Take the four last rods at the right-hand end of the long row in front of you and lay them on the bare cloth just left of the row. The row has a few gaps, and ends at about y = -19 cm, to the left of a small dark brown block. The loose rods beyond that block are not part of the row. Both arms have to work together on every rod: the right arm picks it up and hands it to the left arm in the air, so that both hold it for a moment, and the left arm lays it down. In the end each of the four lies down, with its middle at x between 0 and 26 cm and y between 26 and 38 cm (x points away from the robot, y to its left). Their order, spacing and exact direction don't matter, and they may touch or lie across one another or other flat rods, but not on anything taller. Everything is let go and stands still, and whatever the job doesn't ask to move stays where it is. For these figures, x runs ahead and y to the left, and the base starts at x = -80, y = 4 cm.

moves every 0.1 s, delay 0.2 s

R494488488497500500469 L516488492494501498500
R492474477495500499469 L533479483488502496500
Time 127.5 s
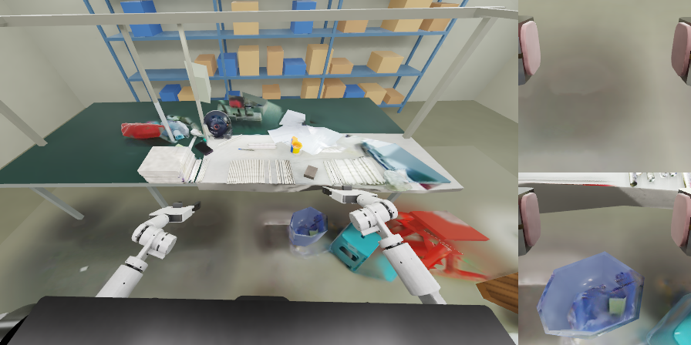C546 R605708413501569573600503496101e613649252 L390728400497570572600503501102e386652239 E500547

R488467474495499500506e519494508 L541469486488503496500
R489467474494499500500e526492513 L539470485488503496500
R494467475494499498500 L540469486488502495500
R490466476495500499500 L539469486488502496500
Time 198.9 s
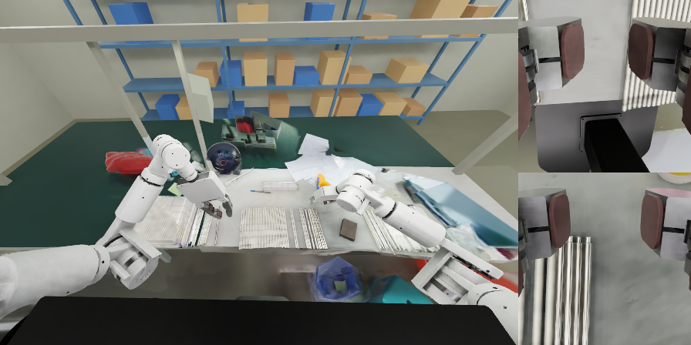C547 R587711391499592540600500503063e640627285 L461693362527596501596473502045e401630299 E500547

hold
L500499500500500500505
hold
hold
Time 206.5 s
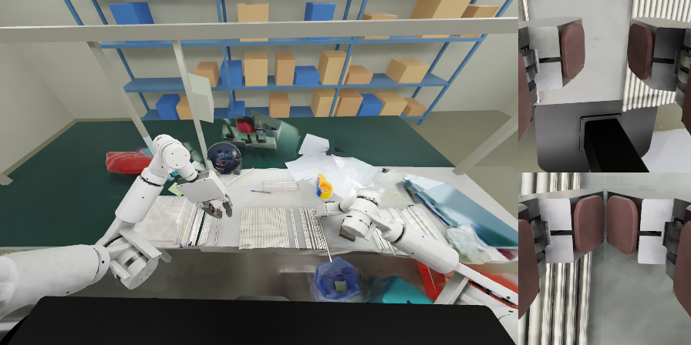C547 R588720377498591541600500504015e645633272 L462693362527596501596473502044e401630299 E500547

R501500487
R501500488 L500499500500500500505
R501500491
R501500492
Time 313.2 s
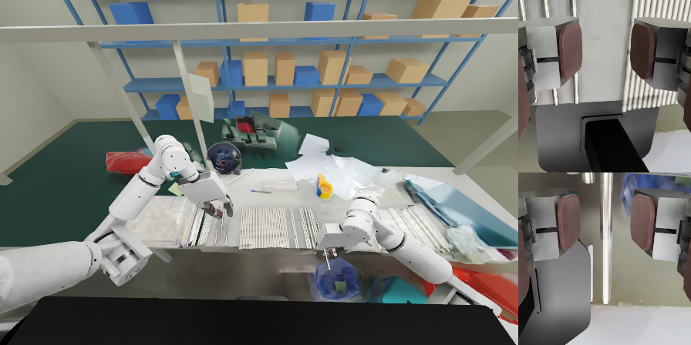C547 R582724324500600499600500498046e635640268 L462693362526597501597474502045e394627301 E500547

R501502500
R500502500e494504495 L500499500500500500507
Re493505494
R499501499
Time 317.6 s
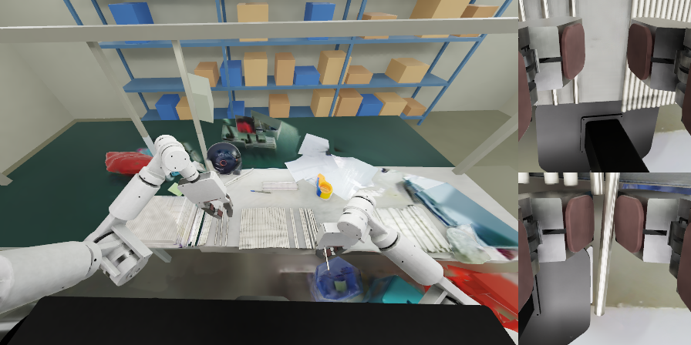C547 R582726326500600499600500498018e630642266 L462693362526597501597474502045e394627301 E500547

R500500499e494503494
R500500500 L500500500500500500506
R500500500
hold
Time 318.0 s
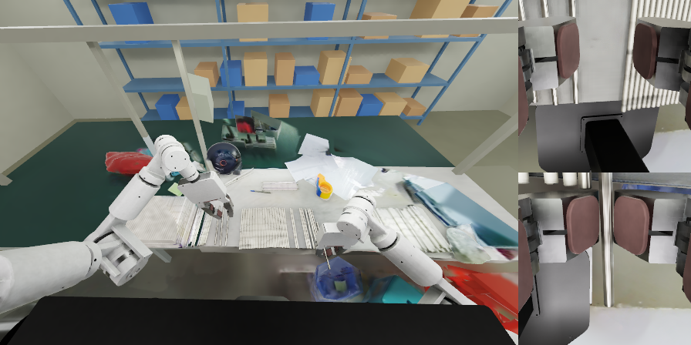C547 R582726326500600499600500498015e629643265 L462693362526597501597474502049e394627301 E500547

L500499500500500500506
hold
R500500499500500500505
R500500498 L500500500500500500505
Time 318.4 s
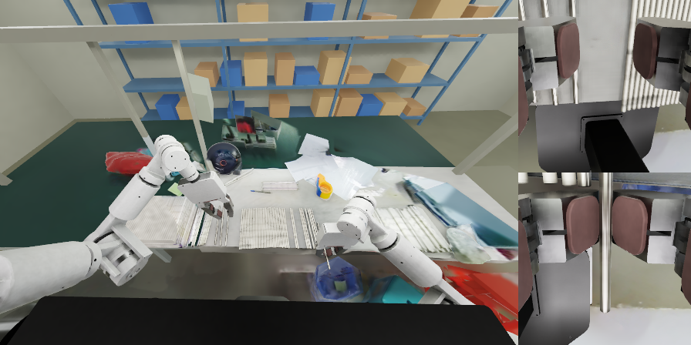C547 R582726326500600499600500498016e628643265 L462693362526597501597474502046e394627301 E500547

R500500498
hold
hold
L500500500500500500505
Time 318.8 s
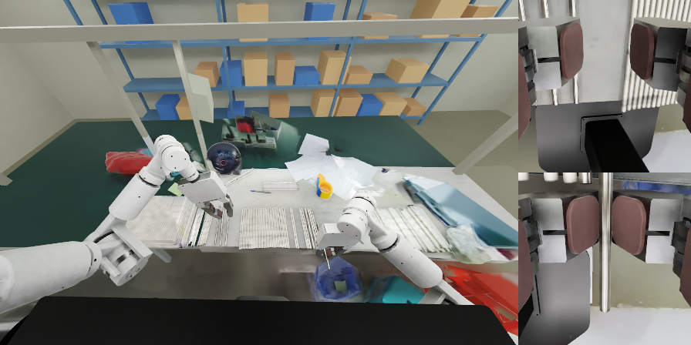C547 R582726326500600499600500498017e628643264 L462693362526597501597474502044e394627301 E500547

hold
hold
L500500500500500500507
hold
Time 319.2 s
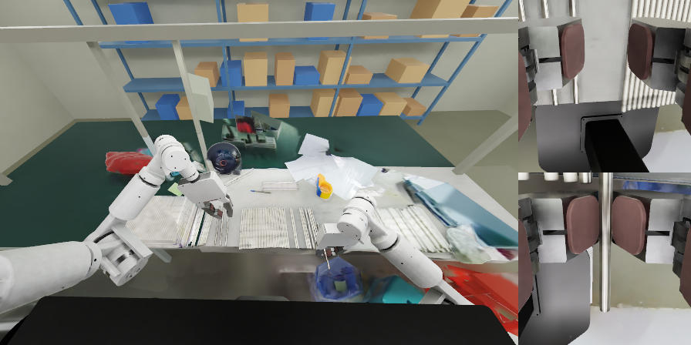C547 R582726326500600499600500498017e628643264 L462693362526597501597474502045e394627301 E500547

hold
L500500500500500500508
R500498499
R500497498
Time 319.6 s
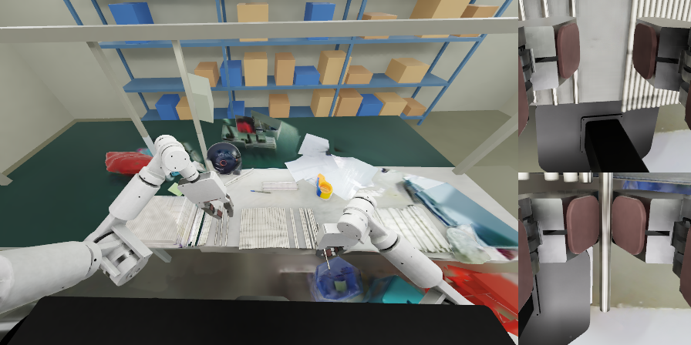C547 R582726326500600499600500498017e628643264 L462693362526597501597474502048e394627301 E500547

R500495498 L500500500500500500507
R499492498
R499483500
R500476502e490500506 L500499500500500500505
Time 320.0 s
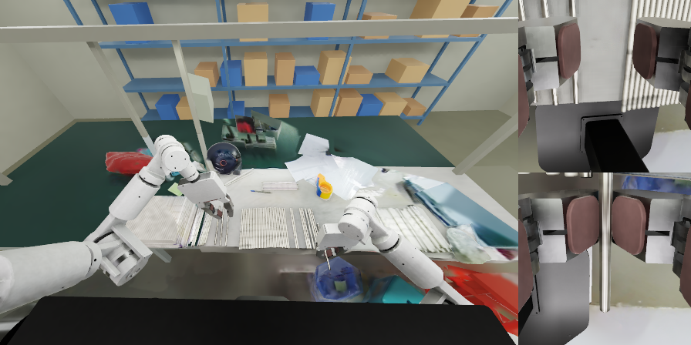C547 R582725325500600499600500498017e628643264 L462693362526597501597474502045e394627301 E500547

R499469510e486498513
R497465515
R498467519
R499470520 L500500500500500500506
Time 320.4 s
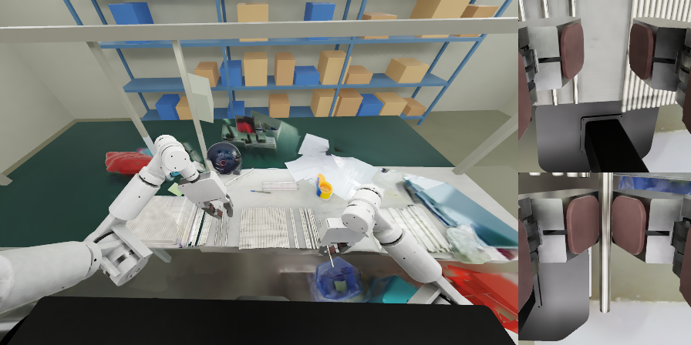C547 R583714326500600499600500498017e625642269 L462693362526597501597474502043e394627301 E500547

R499483512
R499494505
L500499500500500500507
hold
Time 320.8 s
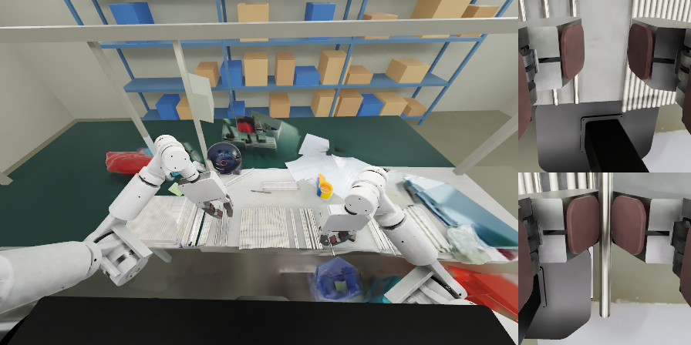C547 R583705333500600500600500498017e622639277 L462693362526597501597474502046e394627301 E500547

hold
L500500500500500500508
hold
hold
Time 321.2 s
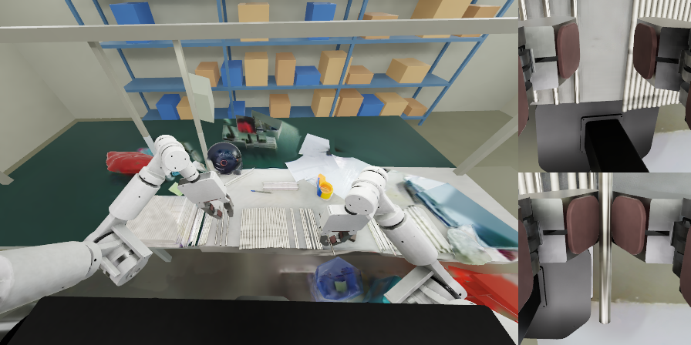C547 R583705332500600500600500498017e622639277 L462693362526597501597474502048e394627301 E500547

L500500500500500500506
hold
R500503497501500500500
R500506494 L500500500500500500505
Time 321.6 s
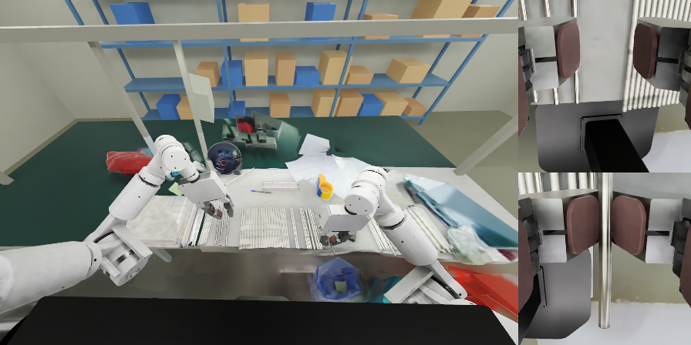C547 R583705332500600500600500498017e622639277 L462693362526597501597474502045e394627301 E500547

R500507492
R500506493
R500506493
R501506492e495506489 L500499500500500500506
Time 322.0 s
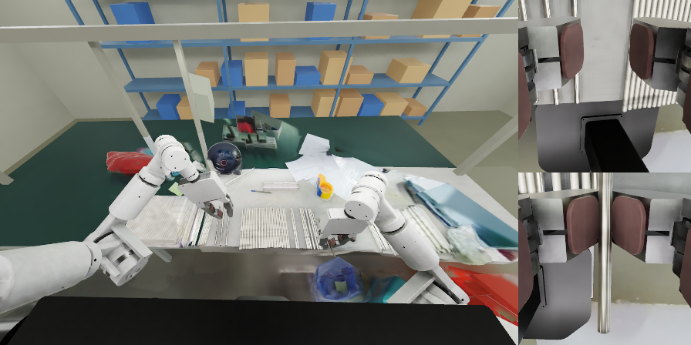C547 R582706330499600500600501498017e622640274 L462693362526597501597474502044e394627301 E500547

R501507492e493507488
R498507492
R499506492 L500500500500500500508
R500505494
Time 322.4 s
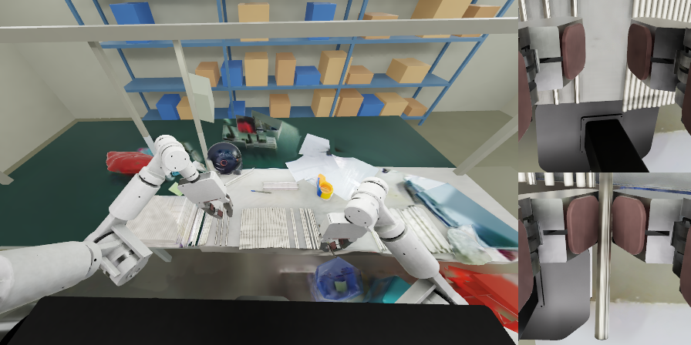C547 R583709327500600500600500498017e621643270 L462693362526597501597474502045e394627301 E500547

R500507497
R500509499 L500500500500500500507
R501510499e495504492
R501510499e494504491
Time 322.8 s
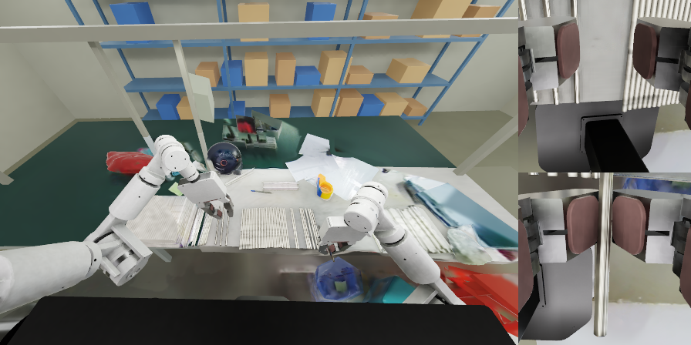C547 R582712325499600500600501498017e621644267 L462693362526597501597474502048e394627301 E500547

R499509499 L500500500500500500506
R500509500
R500509500
R500508499 L500499500500500500506
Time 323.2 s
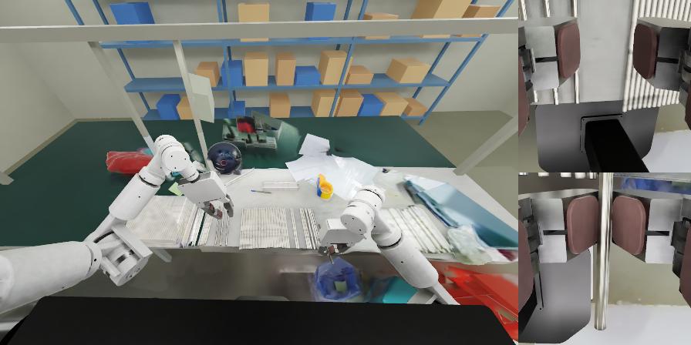C547 R582716325499600500600501498017e620645264 L462693362526597501597474502045e394627301 E500547

R500506499
R501505500e495502494
R501506500e494503494 L500500500500500500505
R499506499
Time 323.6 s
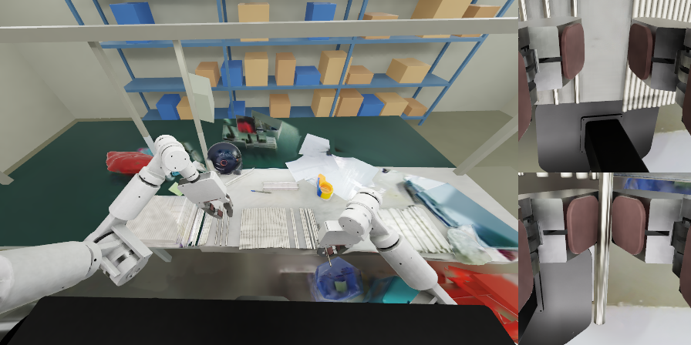C547 R582719325500600500600500498017e621646263 L462693362526597501597474502044e394627301 E500547

R500505499
R500504500
R500504500 L500500500500500500506
R500504500
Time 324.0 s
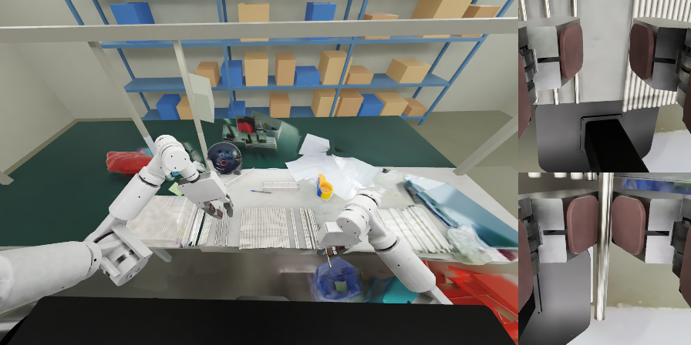C547 R582721325499600500600501498017e620646261 L462693362526597501597474502047e394627301 E500547

R500504500
R501502500e494502496 L500500500500500500506
R501501500e493502496
R498502499
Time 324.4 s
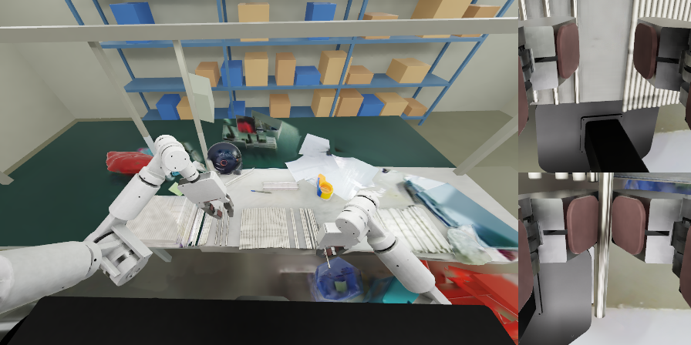C547 R582723325500600500600500498017e619646260 L462693362526597501597474502048e394627301 E500547

R499503499 L500499500500500500507
R500502500
R501502500
R500502500 L500500500500500500507
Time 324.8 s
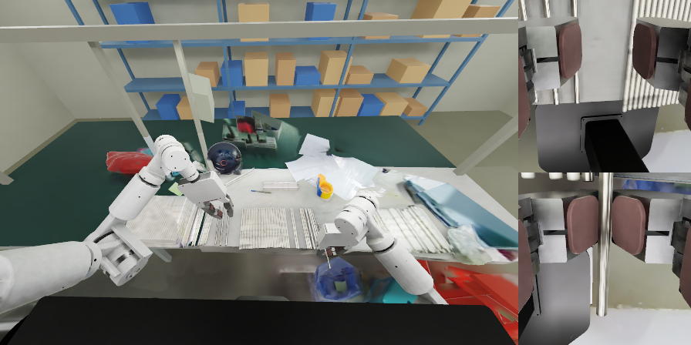C547 R582724325500600500600500498017e618647259 L462693362526597501597474502044e394627301 E500547

R500502500
R500502500
R500502500 L500500500500500500506
R500503500e494502496
